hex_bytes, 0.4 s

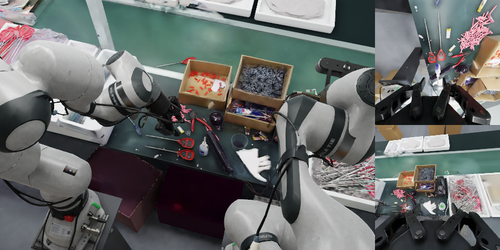R 357 747 514, 10 87 48, 96 4 -27, 89. L -28 987 597, 51 85 -15, 32 -2 95, 54. Camera 1151, 0 85 52, 100 0 0

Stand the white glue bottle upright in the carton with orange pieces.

8008008008008008000007E47FCA6E80B80E810657
